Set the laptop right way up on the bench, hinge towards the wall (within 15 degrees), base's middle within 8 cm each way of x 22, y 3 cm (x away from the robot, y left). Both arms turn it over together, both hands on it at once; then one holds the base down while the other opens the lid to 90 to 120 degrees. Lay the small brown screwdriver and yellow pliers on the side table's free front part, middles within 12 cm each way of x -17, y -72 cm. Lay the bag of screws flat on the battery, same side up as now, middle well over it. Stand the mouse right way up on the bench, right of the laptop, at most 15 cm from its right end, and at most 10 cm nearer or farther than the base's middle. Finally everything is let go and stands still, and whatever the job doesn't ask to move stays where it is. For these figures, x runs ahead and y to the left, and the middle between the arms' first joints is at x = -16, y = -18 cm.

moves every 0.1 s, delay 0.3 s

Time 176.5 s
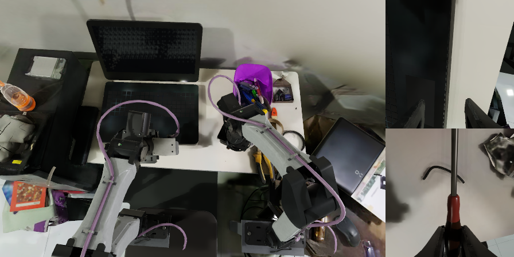C571 R534707308499600502589502454014 L465694303511593534506533406035

R586503471494536500500
R585503474496537500500
R582502469498539500500
R580501464499539500500
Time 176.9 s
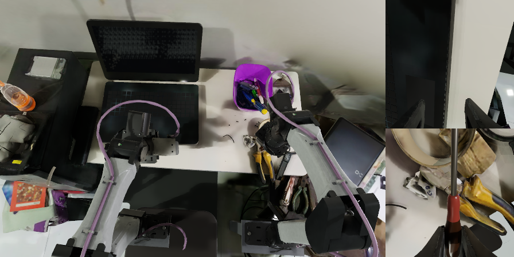C571 R563700303499600502566502425014 L465694303511593534506533406035

R576503457499540500500
R574505454500539500500
R570511450500538500500
R568517449500537500500
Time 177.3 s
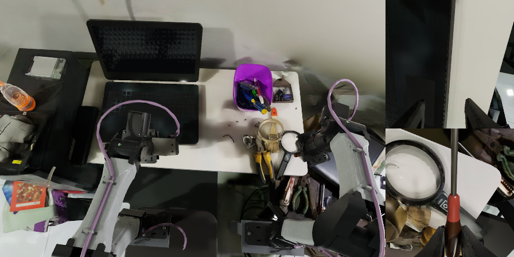C571 R593700295500600501525501403014 L465694303511593534506533406035

R561526445499536502500
R557533441498535503500
R556533441499534502500
R558531442499532501500
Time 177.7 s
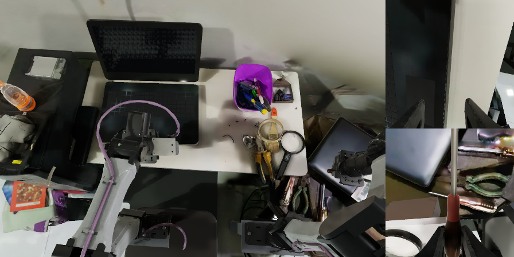C571 R619702279501600502479502402014 L465694303511593534506533406035

R563528446500529499500
R569526449501526497500
R561525455501521497500
R552525460501517497500
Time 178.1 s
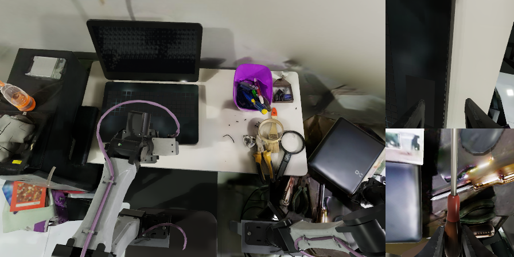C571 R636711261497600499445497416014 L465694303511593534506533406035

R535521471500511499500
R524518480500508500500
R512512490500504500500
R505508496
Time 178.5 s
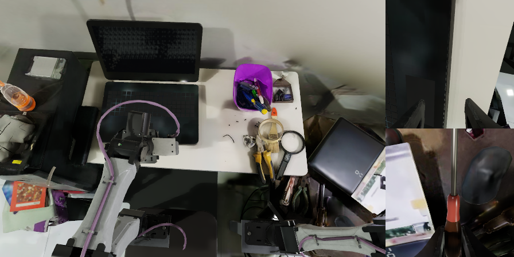C571 R657719244499600501424500435014 L465694303511593534506533406035

R500505499
R500505499
R499505499
R499505500
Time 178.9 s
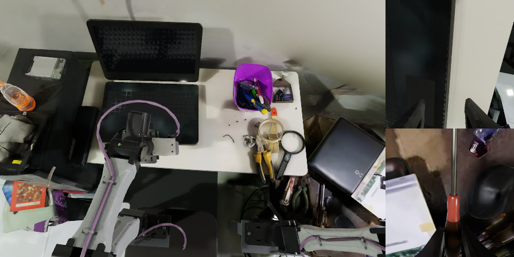C571 R664722240500600501420501440014 L465694303511593534506533406035

R499505500
R498504499
R498503499
R498502499
R498501500
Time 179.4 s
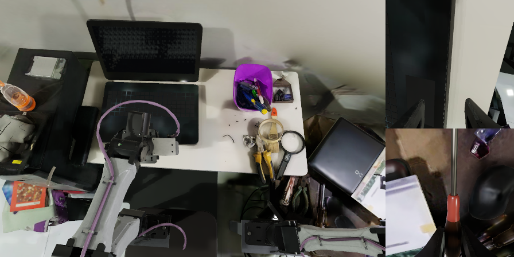C571 R664722240500600501420501440014 L465694303511593534506533406035

R498501500
R498501500
R498501500
R498501500
R498501500
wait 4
R501508497500502500500
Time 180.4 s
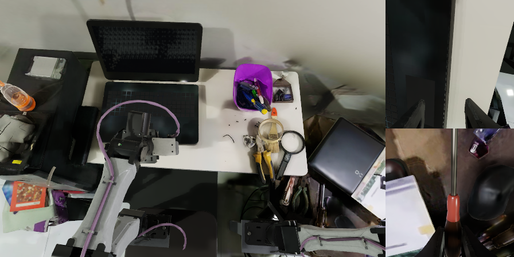C571 R664723240500600501420500440014 L465694303511593534506533406035

R503515495500505500500
R506533491500509500500
R509546489500511500500
R509552492500509499500
R509552496500506497500
R510540500500503496500
R512531500500501495500
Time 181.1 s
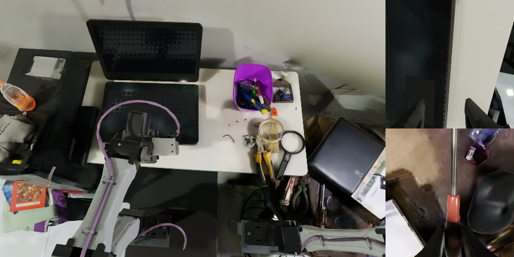C571 R664734237497600500416497446014 L465694303511593534506533406035

R512518501500501495500
R510511501500500495500
R507505501500500496500
R505503501
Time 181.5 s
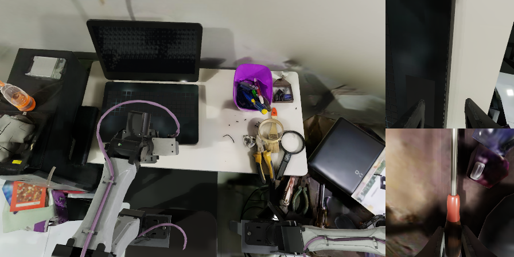C571 R664748236496600500414497450014 L465694303511593534506533406035

R504502501500500499514
R503502501500500499513
R503502501500500499509
R507502501
